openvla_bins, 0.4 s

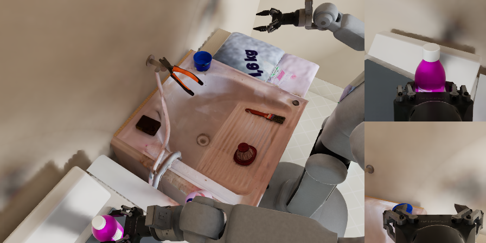R 335 -465 1222, -92 -7 38, 27 -83 50, 102. L -205 287 701, -85 25 47, 5 -84 54, 63. Camera 1001, 0 -54 -84

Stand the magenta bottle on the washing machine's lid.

128 128 128 128 128 128 255 128 133 136 128 128 128 59
